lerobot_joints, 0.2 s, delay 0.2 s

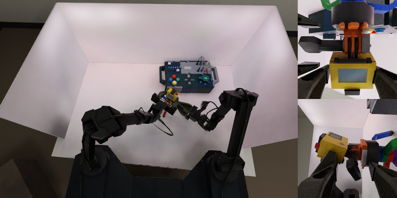R joints 3 42 56 -49 -96 79, 321 -115 120, 59 81 1, 6 -3 -100, 48. L joints -51 23 35 -23 -41 -167, 361 -72 163, 76 -56 -33, 59 81 0, 60. Camera -13 37 922, 42 2 -91, 4 -100 -1
{"right_j1.pos": 2.6, "right_j2.pos": 41.7, "right_j3.pos": 55.9, "right_j4.pos": -49.3, "right_j5.pos": -95.8, "right_j6.pos": 79.5, "right_grip.pos": 70, "left_j1.pos": -50.9, "left_j2.pos": 22.7, "left_j3.pos": 35.3, "left_j4.pos": -23.2, "left_j5.pos": -40.5, "left_j6.pos": -166.6, "left_grip.pos": 88}

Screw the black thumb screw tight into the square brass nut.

{"right_j1.pos": 1.4, "right_j2.pos": 41.2, "right_j3.pos": 56.8, "right_j4.pos": -50.4, "right_j5.pos": -96.2, "right_j6.pos": 46.5, "right_grip.pos": 70, "left_j1.pos": -50.8, "left_j2.pos": 22.7, "left_j3.pos": 35.3, "left_j4.pos": -23.2, "left_j5.pos": -40.5, "left_j6.pos": -166.6, "left_grip.pos": 72}
